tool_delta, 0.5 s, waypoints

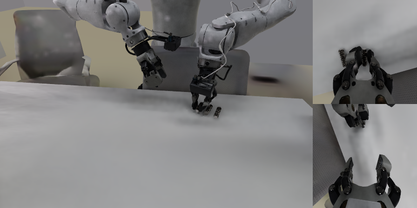R 22 312 621, 52 83 -20, -35 0 -94, 72. L 164 400 584, -15 95 -28, -88 0 47, 15. Camera 417, 1 55 83, 100 -2 0

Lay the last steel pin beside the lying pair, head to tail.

R500500500500500500501 L496502501500499500515
